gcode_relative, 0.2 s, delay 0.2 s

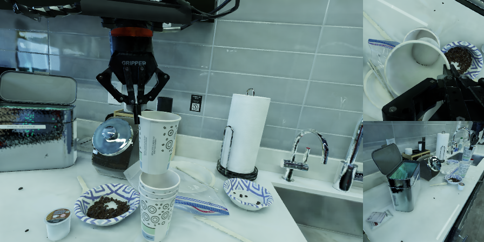R 510 -44 269, 10 -8 -99, -75 65 -13, 2. Camera 267 -289 341, 84 50 -20, 53 -84 11

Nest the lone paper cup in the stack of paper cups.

G91 G1 X0.0 Y0.4 Z0.1 A0.0 B0.0 C0.0 S0.0
